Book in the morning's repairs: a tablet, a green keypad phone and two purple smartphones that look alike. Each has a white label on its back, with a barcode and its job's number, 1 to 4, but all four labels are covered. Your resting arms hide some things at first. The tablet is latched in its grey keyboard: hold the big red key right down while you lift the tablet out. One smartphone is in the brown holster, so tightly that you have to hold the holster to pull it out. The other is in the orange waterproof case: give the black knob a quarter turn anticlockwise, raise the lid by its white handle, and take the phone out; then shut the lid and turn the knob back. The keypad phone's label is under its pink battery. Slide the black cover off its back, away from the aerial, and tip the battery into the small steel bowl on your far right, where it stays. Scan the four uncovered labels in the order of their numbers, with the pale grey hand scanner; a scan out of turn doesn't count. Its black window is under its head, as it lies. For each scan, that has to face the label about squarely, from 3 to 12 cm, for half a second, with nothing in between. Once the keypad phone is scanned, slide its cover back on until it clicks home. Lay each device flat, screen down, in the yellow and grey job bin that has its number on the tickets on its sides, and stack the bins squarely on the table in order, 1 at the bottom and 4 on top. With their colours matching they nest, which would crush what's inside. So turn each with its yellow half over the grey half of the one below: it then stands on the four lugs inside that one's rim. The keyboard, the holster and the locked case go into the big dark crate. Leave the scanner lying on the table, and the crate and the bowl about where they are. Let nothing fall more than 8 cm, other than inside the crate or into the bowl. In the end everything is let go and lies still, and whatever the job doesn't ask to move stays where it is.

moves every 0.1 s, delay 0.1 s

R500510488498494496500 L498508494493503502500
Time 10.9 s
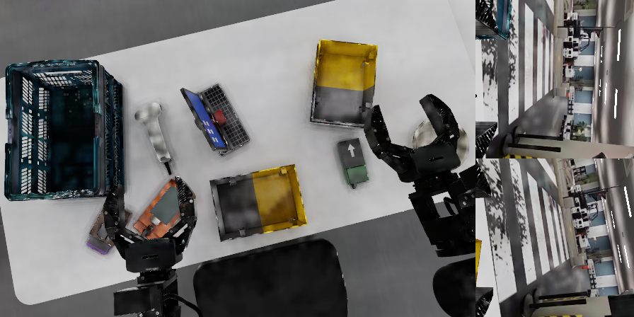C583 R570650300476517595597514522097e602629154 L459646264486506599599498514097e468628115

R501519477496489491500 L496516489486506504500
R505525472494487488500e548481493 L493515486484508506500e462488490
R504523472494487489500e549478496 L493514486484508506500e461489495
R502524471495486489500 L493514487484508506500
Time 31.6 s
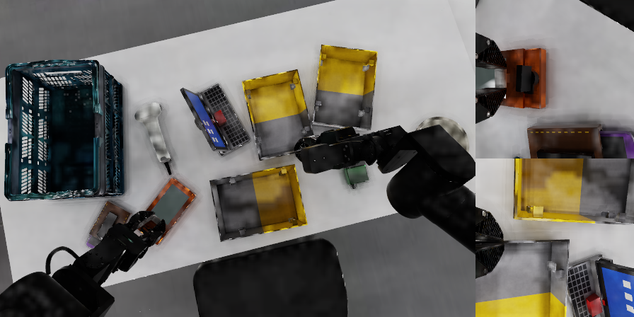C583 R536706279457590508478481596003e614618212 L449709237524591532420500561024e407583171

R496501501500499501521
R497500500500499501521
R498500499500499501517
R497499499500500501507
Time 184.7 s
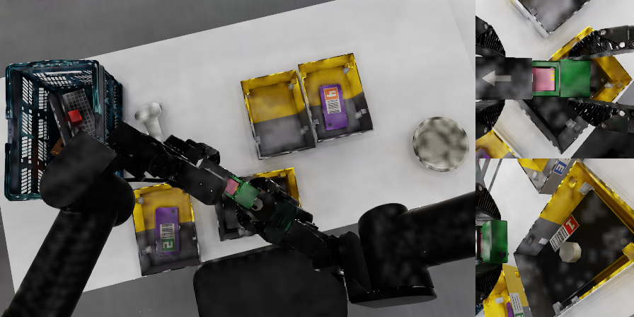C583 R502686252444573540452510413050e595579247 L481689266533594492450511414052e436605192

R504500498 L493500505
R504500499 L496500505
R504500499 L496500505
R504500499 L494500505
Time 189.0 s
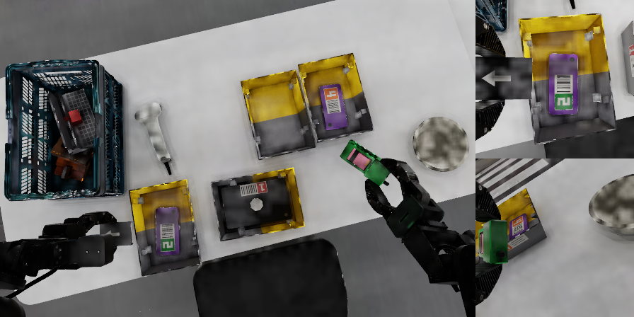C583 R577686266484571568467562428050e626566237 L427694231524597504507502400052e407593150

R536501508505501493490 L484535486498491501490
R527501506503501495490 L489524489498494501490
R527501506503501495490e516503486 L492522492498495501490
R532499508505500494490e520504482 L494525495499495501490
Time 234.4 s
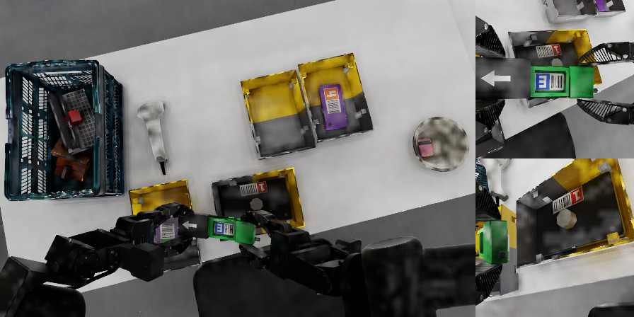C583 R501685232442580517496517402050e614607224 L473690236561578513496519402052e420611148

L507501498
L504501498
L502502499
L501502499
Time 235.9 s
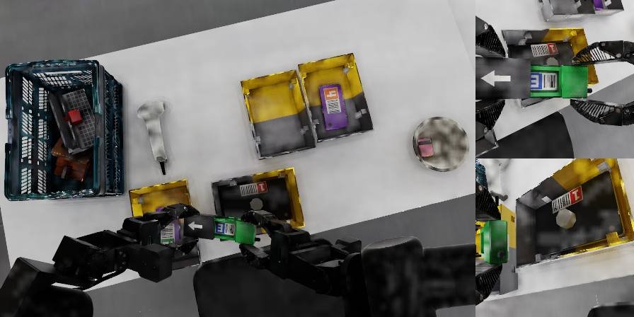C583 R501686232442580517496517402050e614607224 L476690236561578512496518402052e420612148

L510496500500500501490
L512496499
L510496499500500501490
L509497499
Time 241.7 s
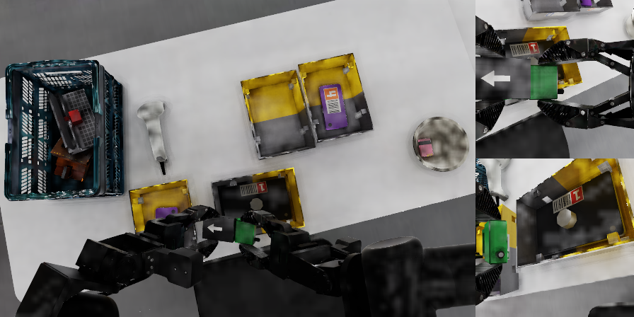C583 R501685232442580517495517402050e614607224 L486685235559580512495518402052e422613147

L475506502
L473507502
L475506503
L482504502
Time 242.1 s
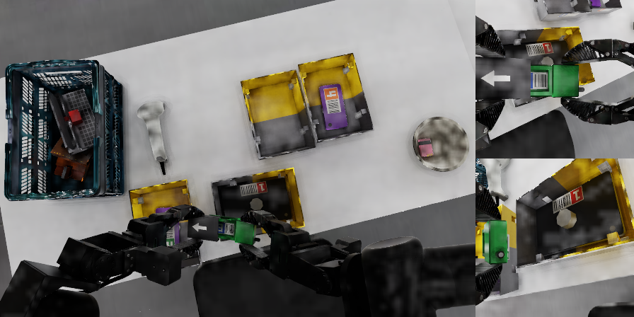C583 R501685232442580517496517402050e614607224 L477688235559580512495518402052e420611147

L485503502
L486503501
L486504501
L488503501
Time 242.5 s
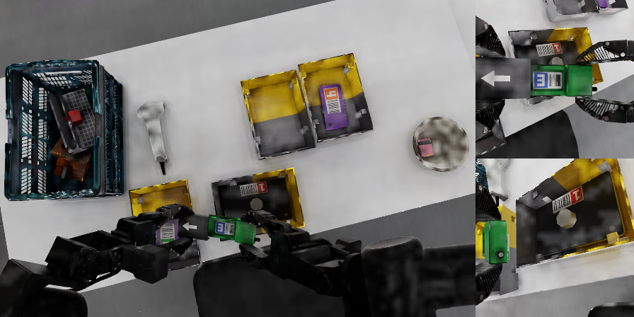C583 R501686232442580517496517402050e614607224 L472689236559580512495518402052e419610147

L491502501
L491503501
L491504501
L491504501
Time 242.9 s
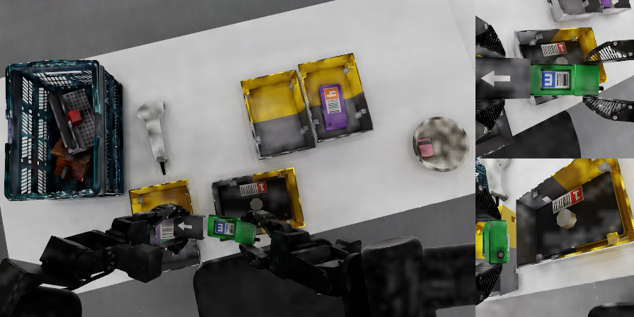C583 R501685232442580517496517402050e614607224 L469690236559580512495518402052e419610148

L493503501
L495502501
L497501501
hold
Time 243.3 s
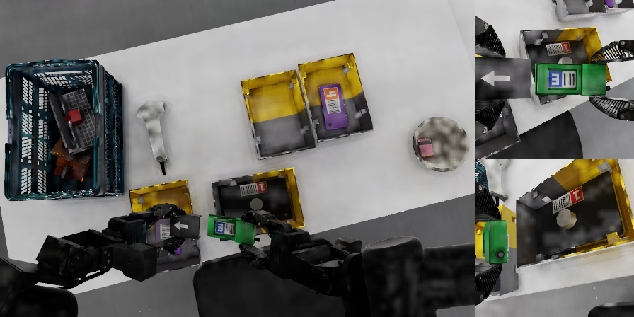C583 R501685232442580517496517402050e614607224 L467691236559580512495518402052e419610148

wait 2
L501503501500500498490
L503505501500500496490
L502505500
L503505500500501497490
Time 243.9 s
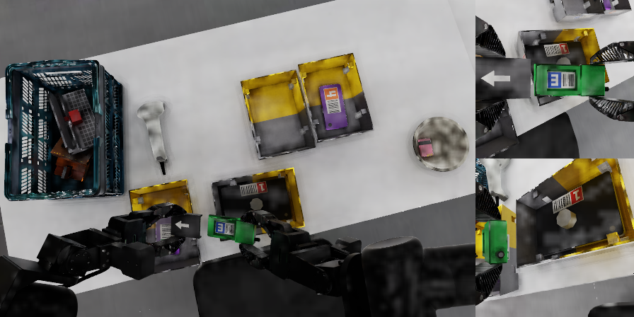C583 R501685232442580517496517402050e614607224 L468692236561578512496518402052e420611149

L505505501500501496490
L502505500
L502503499
L504501499
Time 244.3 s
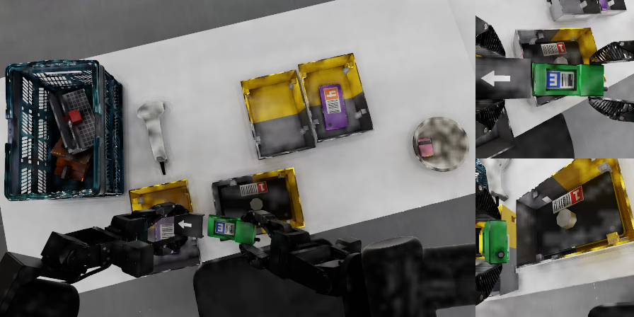C583 R501685232442580517496517402050e614607224 L469693236564576511496518402052e421612150

L504501499
L502501499
hold
hold
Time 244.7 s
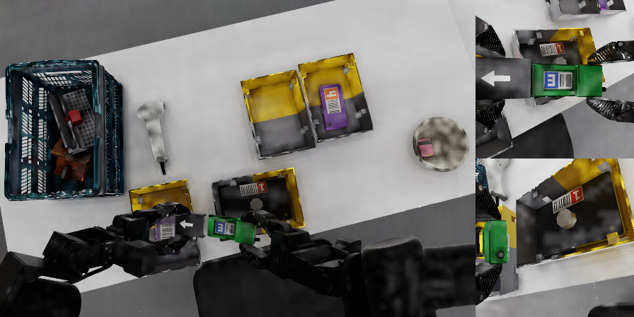C583 R501685232442580517496517402050e614607224 L470693236564576511496518402052e421612150

L502502499
L503503499
L505501499
L506500499500500499490
L507499499
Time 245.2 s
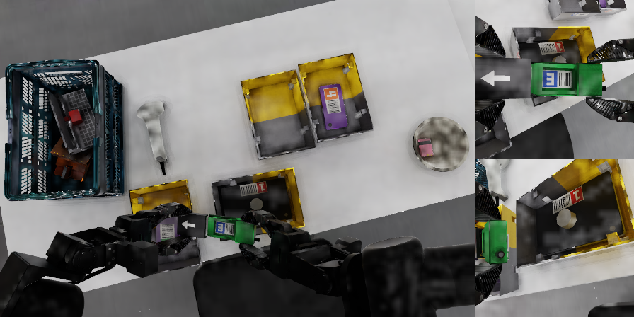C583 R501685232442580517496517402050e614607224 L471694236564576511496518402052e421613150

L507499499
L507499499
L507499499
L508499499
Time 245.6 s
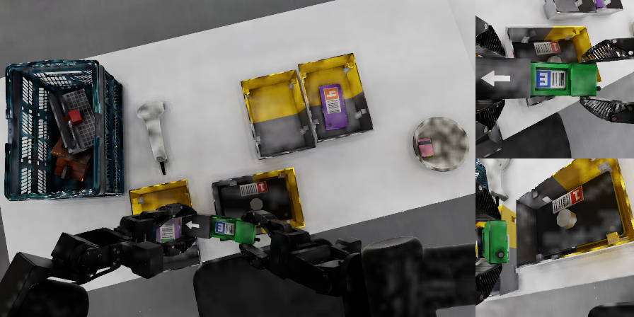C583 R501685232442580517496517402050e614607224 L474694236565575512496518402052e422613150

L508499499
L505499500
hold
hold
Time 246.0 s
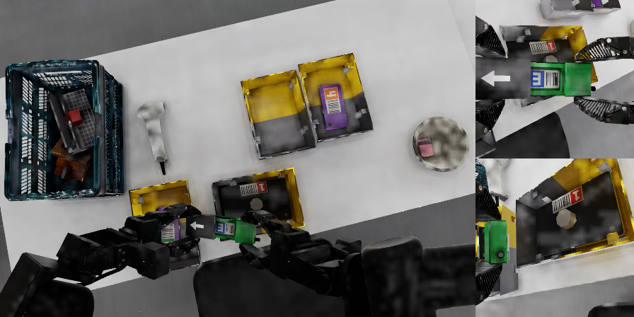C583 R501686232442580517496517402050e614607224 L476693236565575511496518402052e422614149

hold
L503499499
L507499499
L510498499
L510498499
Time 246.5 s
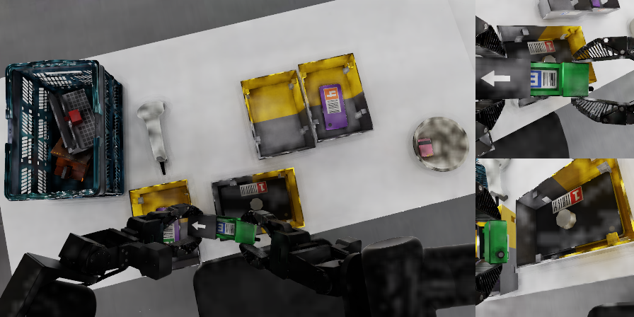C583 R501686232442580517496517402050e614607224 L477693236564576511496518402052e422614149

L507498499
L507498499500500501490
L508498499500500502490
L508497498
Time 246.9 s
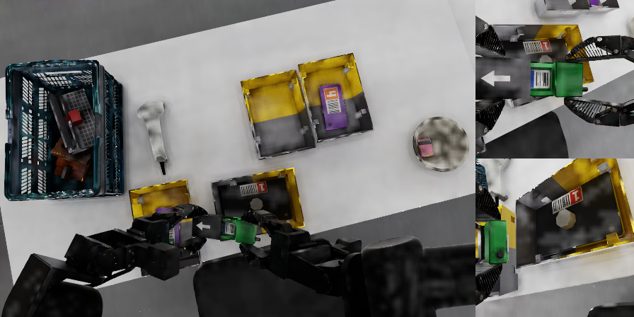C583 R501686232442580517495518402050e614607224 L480692236564576511496518402052e423614149

L508497498500500501490
L509497498500500502490
L510497499
L510497498
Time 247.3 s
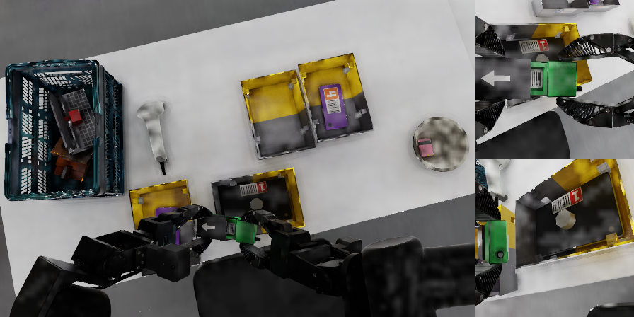C583 R502686233442580517495518402050e614607224 L483691235561578512496518402052e423614148

L512496498
L511496498
L511496498
L507498499
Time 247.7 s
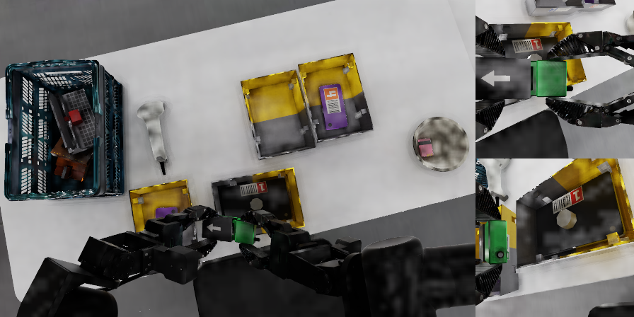C583 R501685232442580517495517402050e614607224 L486690235561578511495518402052e423615148

L508498499
L508498499
L507498499
L508498499
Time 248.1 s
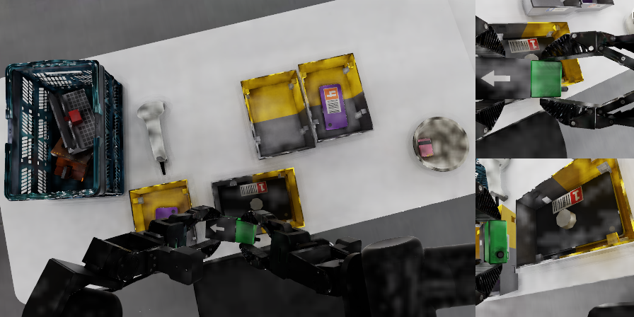C583 R502686232442580517496517402050e614607224 L488690235561578512496518402052e424615148

L508498499
L507498499
L507497499
L506497499
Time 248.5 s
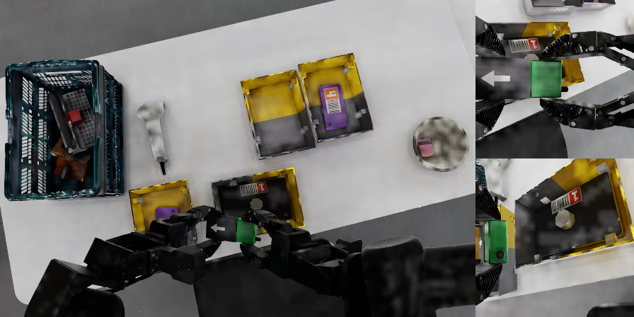C583 R502686232442580517496518402050e614607224 L488690235560579512496518402052e424615148

L506497499
L507497499
L507497499
L506497499
L504498499
L501499499
L498499500
L496500501
L497500501
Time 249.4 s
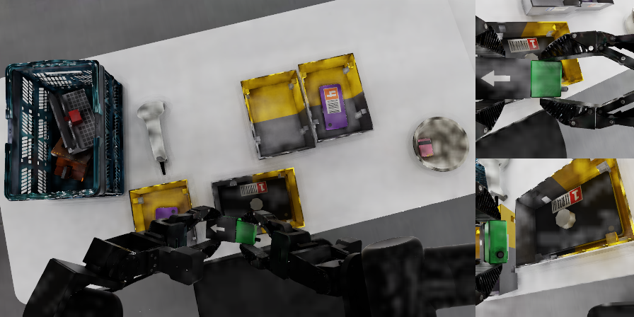C583 R502686232442580517496517402050e614607224 L488690235562578511495518402052e424615148

L497500501
L497500500
L498500500
L498500501
L498500501
L498500500
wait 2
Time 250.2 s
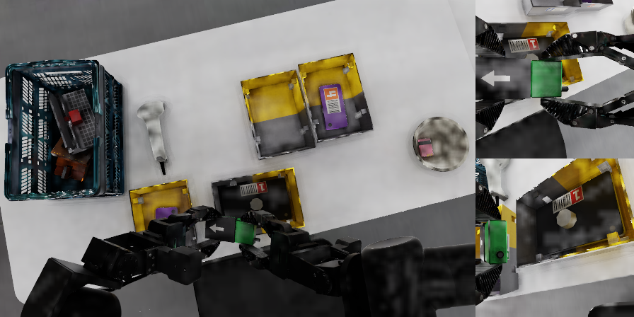C583 R501685232442580517496517402050e614607224 L487690235562578511495518402052e424615148

hold
hold
L498500500
L497500501
L498500501
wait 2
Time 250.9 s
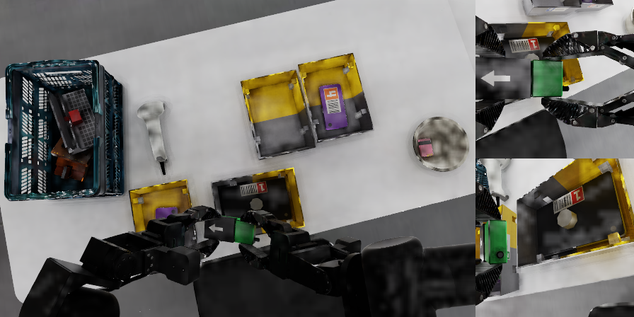C583 R501685232442579517495517402050e614607224 L487690235562578511495518402052e423615148

hold
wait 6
L502499500
L504499500
L506498499
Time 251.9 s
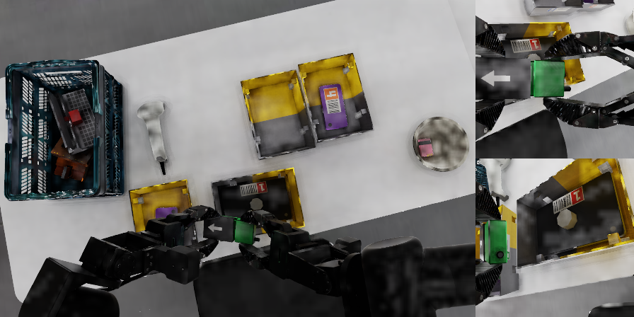C583 R501685232442580517495518402050e614607224 L487690235561578511496518402052e423615148

L507498499
L507499498500500500516
L505499498500500500516
L504500499500500499515
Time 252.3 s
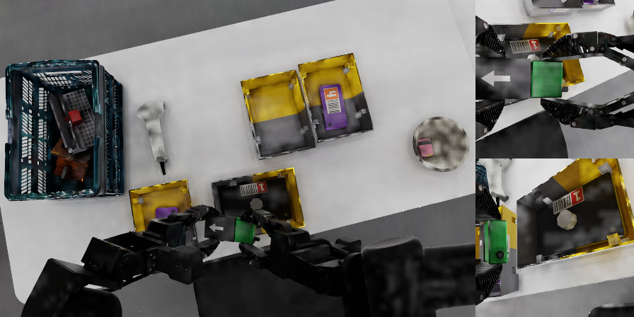C583 R501685232442580517496518402050e614607224 L487689235561579512496518402056e424615148

L503501498500500499506
L503501498
L502500498
hold
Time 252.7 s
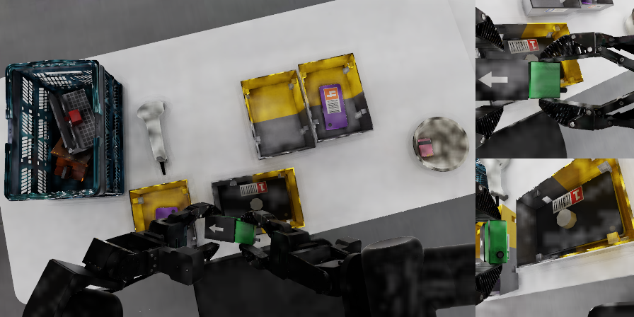C583 R501685232442580517496517402050e614607224 L488689235561578512496518402067e423615147

hold
L492489498
L484479497
L476474498
L477474497
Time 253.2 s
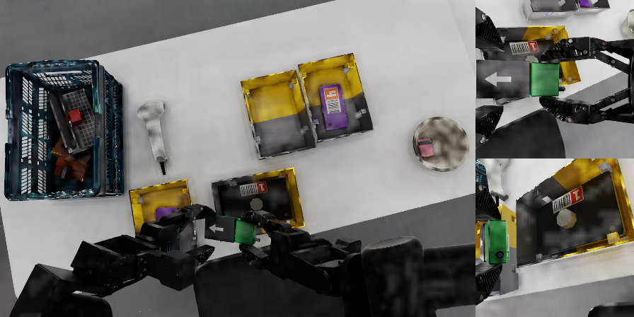C583 R501685232442580517496517402050e614607224 L485684234562578512496518402067e421612146

L486485498
L495496499
L500501498
hold
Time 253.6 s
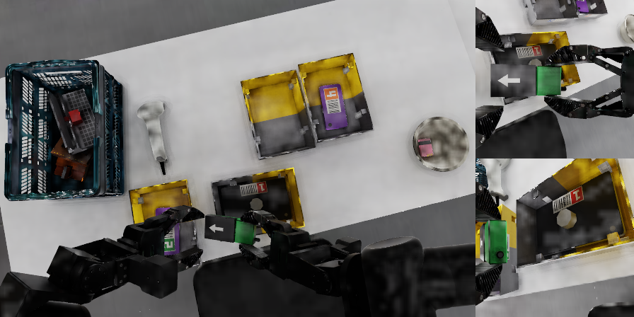C583 R501685232442580517496517402050e614607224 L480679234562578512496519402067e418609144

hold
L492507500500499508483
L485514502500497515483
L487514503501497517469
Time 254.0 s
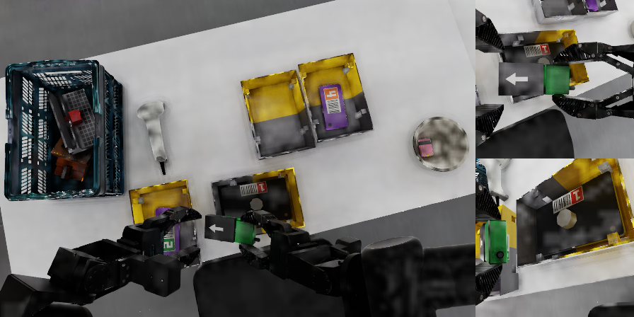C583 R501685232442580517496517402050e614607224 L477681234555583513496518402059e418609144

L489514504501498517478
L498514504501499512479
L504515504501499507488
L506516503500499505488
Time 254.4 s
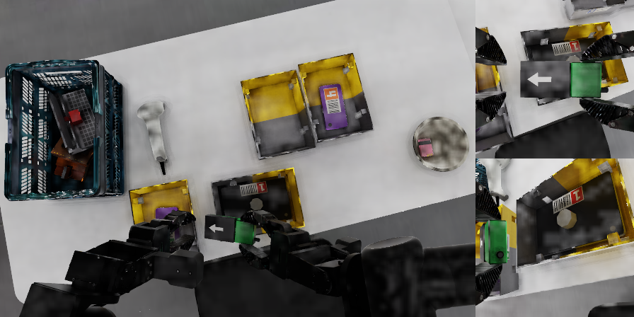C583 R501685232442580517496517402050e614607224 L473688235536592516496518402031e419610146

L507516503500499505492
L508509502500500502495
L508502500
L505499501
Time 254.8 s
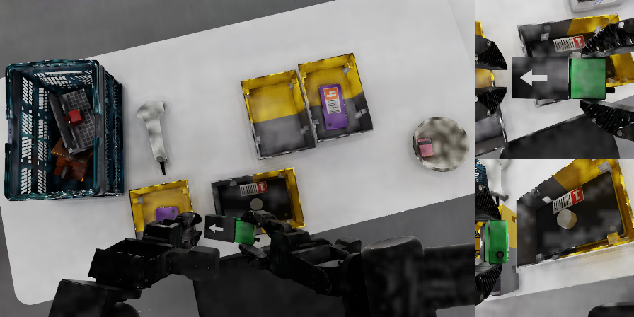C583 R501685232442580517496517402050e614607224 L475693235531594516496518402021e422614148

L507498501
L508497501
L508497501
L505498501
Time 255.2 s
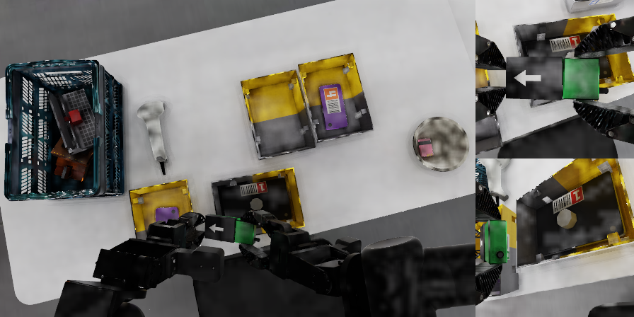C583 R501685232442580517496517402050e614607224 L477692235531594516496518402021e423614148

L503499501
L496498501
L490498502
L485490501501501497500
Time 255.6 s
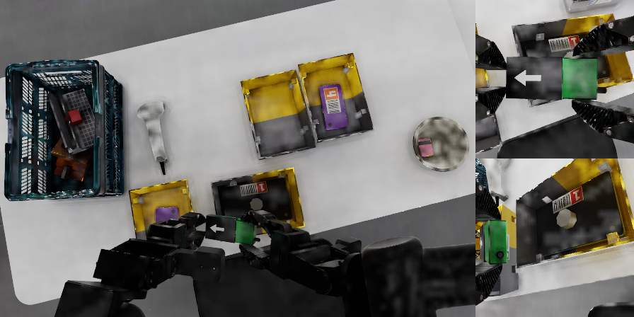C583 R501685232442580517496517402050e614607224 L477692235531594515496518402021e422614148

L483482499500501494500
L481475499500501492500
L482472499501501491500
L487483501501500495500
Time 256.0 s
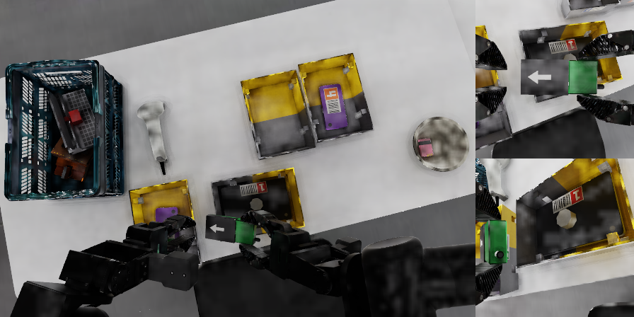C583 R501685232442580517496517402050e614607224 L472684234541590514495517402021e417609145

L493495502
hold
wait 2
R505502514500506501490 L493502500501507501500
R510504529499512502490 L487504500502514502500
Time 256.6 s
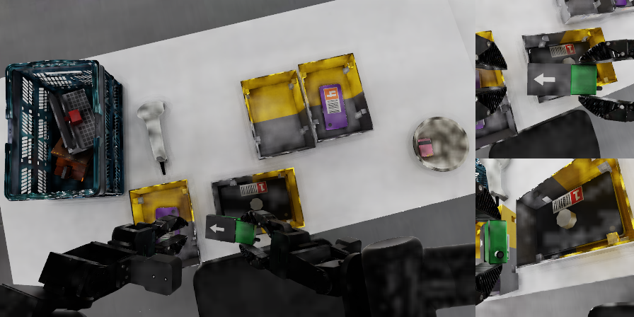C583 R501685233442579517494517402050e615607224 L469682234544589514494519402021e415606144

R512506528499511501490 L484504501502511502500
R511505528499512502490 L484504501502512502500
R511505530498515502490 L484504500502515503500
R511506525498512501490 L485503502501511503500
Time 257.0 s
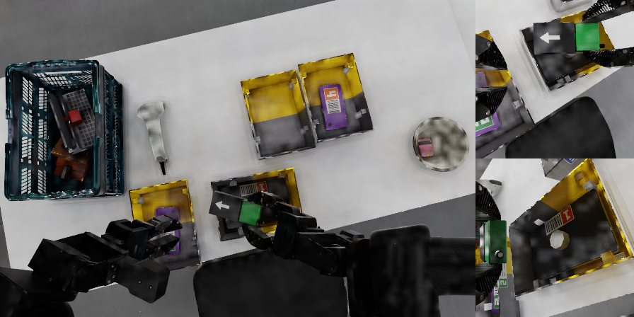C583 R505687244443578526477516404050e617608222 L464683233544589508474521406021e414604147

R510505525499511502490 L488503502502511502500
R512506530498513502490 L487504501502514502500
R512506528499511501490 L486503501501511502500
R511505529499511502490 L485503503502512502500
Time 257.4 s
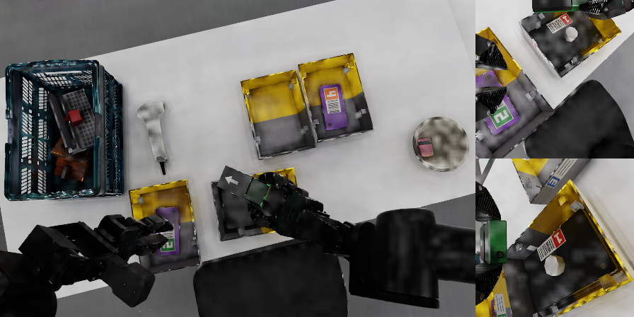C583 R509688256446577534460513409050e618609220 L459685233542591502457522413021e414604152

R511506531498514502490 L484504501502515502500
R511505527499512501490 L486503502502511502500
R508504526499511502490 L486503503502511502500
R510505529498513503490 L486504501502515502500
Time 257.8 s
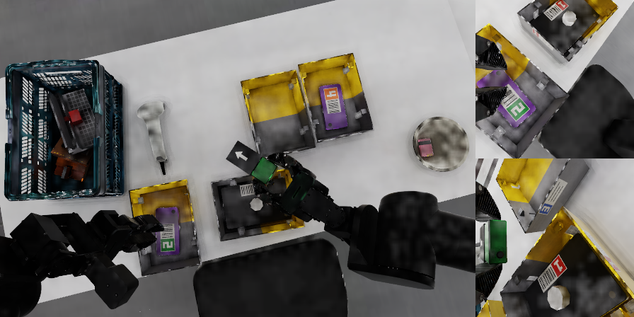C583 R513690267451576542445511417050e618610219 L454686233540592497441523423021e415603158

R509504526499512502490 L487503502502512502500
R510505527499512502490 L486503503502511502500
R510506529498513503490 L485504502502514503500
R511505528498511502490 L487502502502511502500
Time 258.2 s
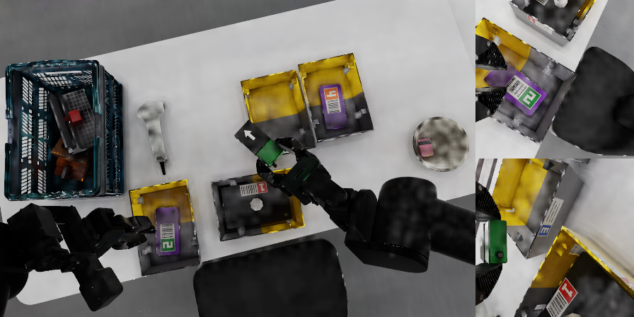C583 R516692279456575549431507428050e616612218 L448688232536593492426523436021e416603166

R510505528498512502490 L487501503502512502500
R510505531498514502490 L484504501502515502500
R508503524499511502490 L489502503502511501500
R507503520499509502490 L489500503502509501500
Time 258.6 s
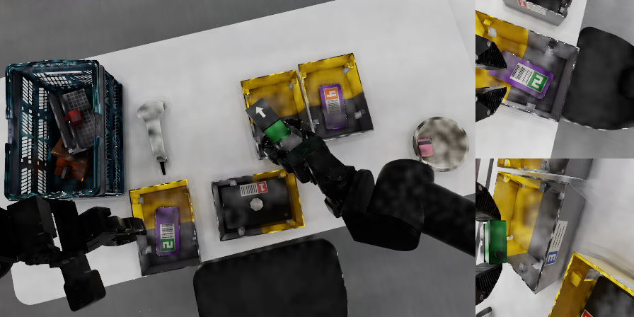C583 R521694290463575555420503441050e612614218 L443689232532594488415522452021e419602174

R506504519499509501490 L491501502502509501500
R506503519499508501490 L492500504501508501500
R504502515499506502490 L494499504501506501500
R504500514500505501490 L496499504501505501500e497488508
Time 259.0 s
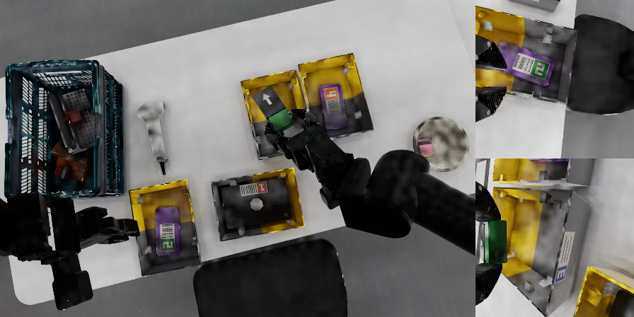C583 R523695297468575558413501450050e609615219 L439691232528595485409521464021e420600180

R501500508500503501490 L497499502501503501500e494487505
R499499504 L491500500501505502500
L491501500501507501500
L493500502501508501500
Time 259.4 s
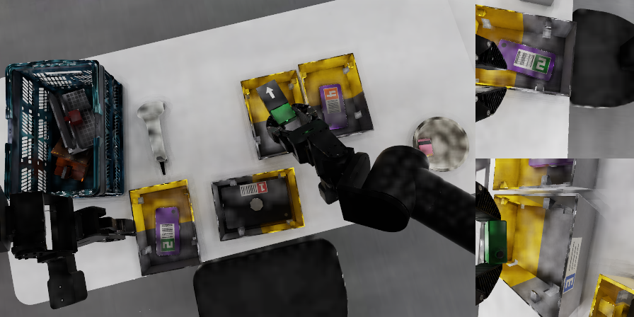C583 R524695300470575559411501454050e607615219 L437691231526595484407521470021e420596182

L495499504502507501500
L494500503502507501500e496486506
L496499503501505500500e495485506
L493499500500503502500
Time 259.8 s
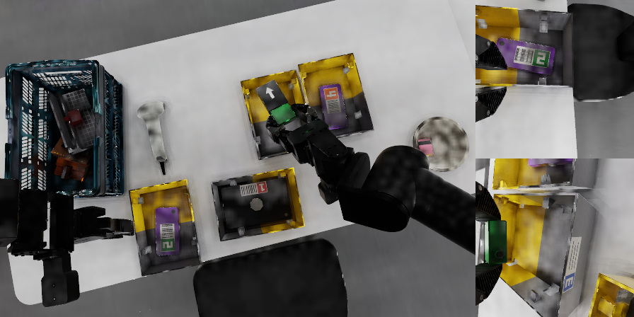C583 R524695300470575559411500454050e607615219 L436692232525595484405522480021e420594185

L496499500
hold
hold
hold
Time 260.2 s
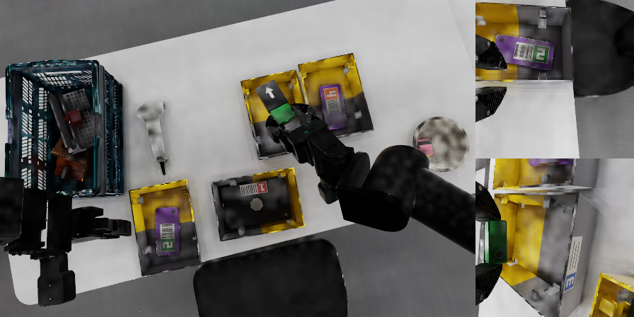C583 R524695300469575559411500454050e607616219 L434691232524596483404520481021e420592186

hold
R496513505504500501490 L502513499
R493525510508500502490 L505525497
R496531502506500501490 L508526493
R500529496 L506520494
R501523497 L504516496e502500503
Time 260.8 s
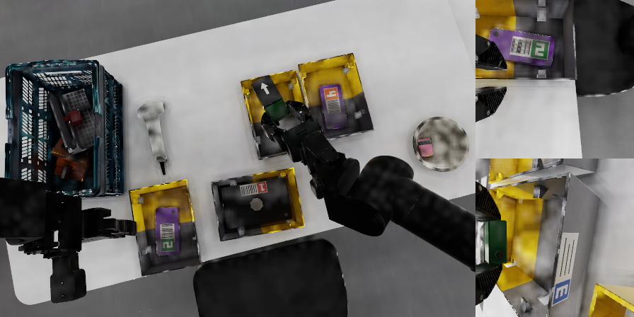C583 R521702304467568565411502454050e602618217 L435699231523596484404520481021e421594186

R501520497 L505513496e501498503
R502517497 L500510496
R502514497 L502508498
R501512497 L503507499
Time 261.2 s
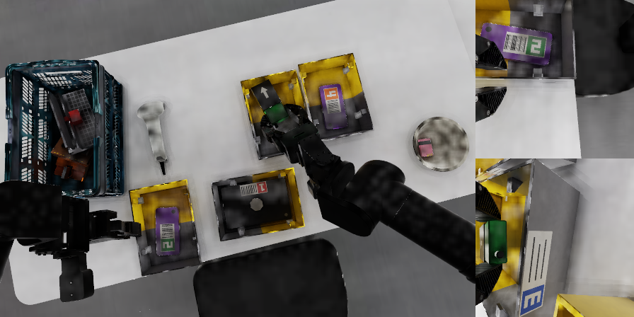C583 R522709304467568565411502454050e599620216 L436704230523596484404520481021e422595187

R501510497 L503507498
R501509497 L503508497
R501509498 L503508498
R501510497 L504508497
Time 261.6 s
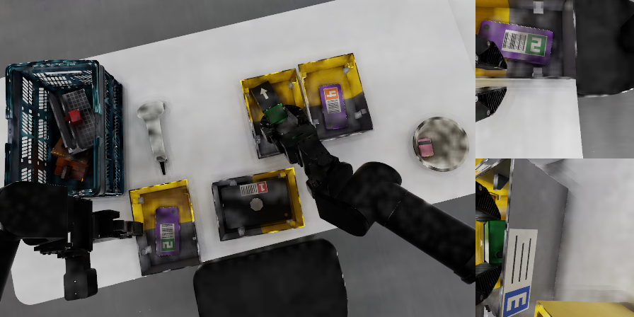C583 R521711305467568566411502454050e597621216 L437706230523596484404520481021e423595187

R502509496499500499514 L503505498500499500480
R502506496499499499509 L502503498500499500480e499497502
R502504496499499499507 L501501499500500500487e499496503
R502503497 L498500499
